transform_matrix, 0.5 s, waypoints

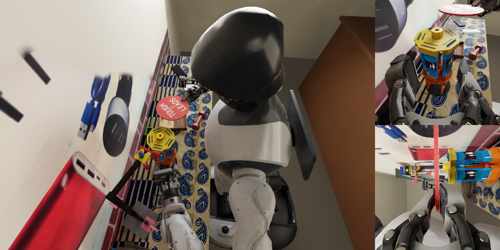R 252 -286 318, 66 75 2, -2 4 -100, 5. L 285 76 326, 31 -95 -5, -95 -31 0, 57. Camera 168 380 1055, 5 -57 -82, -100 -9 0
right matrix: 0.752 -0.018 0.659 0.252 -0.658 0.040 0.752 -0.286 -0.040 -0.999 0.019 0.318; gripper: 0.005
left matrix: 0.016 -0.949 0.313 0.285 -0.044 -0.314 -0.948 0.076 0.999 0.001 -0.047 0.326; gripper: 0.057

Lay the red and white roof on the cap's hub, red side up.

right matrix: 0.939 0.003 0.345 0.301 -0.345 0.024 0.938 -0.191 -0.005 -1.000 0.024 0.356; gripper: 0.000
left matrix: 0.016 -0.949 0.313 0.284 -0.044 -0.314 -0.948 0.076 0.999 0.001 -0.047 0.326; gripper: 0.058
